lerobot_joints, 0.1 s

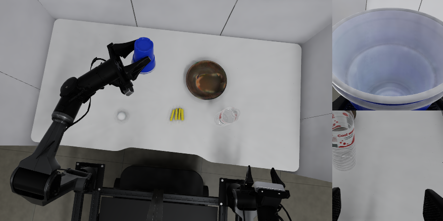R joints 0 3 -28 -8 65 0, 107 -327 241, 83 -5 -56, 1 -99 12, 69. L joints -9 89 -66 61 -58 110, 399 93 433, 54 -81 23, 84 51 -21, 55. Camera 155 -1 1017, 16 2 -99, 11 -99 0
{"right_j1.pos": 0.2, "right_j2.pos": 2.8, "right_j3.pos": -28.2, "right_j4.pos": -8.2, "right_j5.pos": 65.1, "right_j6.pos": -0.5, "right_grip.pos": 69, "left_j1.pos": -8.5, "left_j2.pos": 89.1, "left_j3.pos": -66.2, "left_j4.pos": 60.7, "left_j5.pos": -57.5, "left_j6.pos": 110.3, "left_grip.pos": 55}

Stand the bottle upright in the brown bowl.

{"right_j1.pos": 1.8, "right_j2.pos": 23.2, "right_j3.pos": -39.0, "right_j4.pos": -3.9, "right_j5.pos": 61.3, "right_j6.pos": -1.9, "right_grip.pos": 65, "left_j1.pos": -8.5, "left_j2.pos": 89.1, "left_j3.pos": -66.2, "left_j4.pos": 60.7, "left_j5.pos": -57.5, "left_j6.pos": 110.3, "left_grip.pos": 54}
